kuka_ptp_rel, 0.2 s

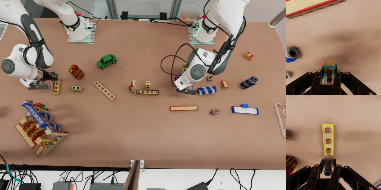R joints 18 20 -28 -135 7 138 -20, 422 -623 47, -27 -4 -96, 9 -100 1, 31. L joints -28 24 4 -122 -4 129 -12, 441 308 55, -27 10 -96, -20 -98 -4, 32. Camera 839 24 935, -32 0 -95, -1 100 0

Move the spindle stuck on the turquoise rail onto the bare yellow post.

R: PTP_REL {A1 -0.08, A2 0.10, A3 0.19, A4 -0.28, A5 0.11, A6 0.40, A7 -0.01}
R: GRIP(0.4)
L: GRIP(0.0)
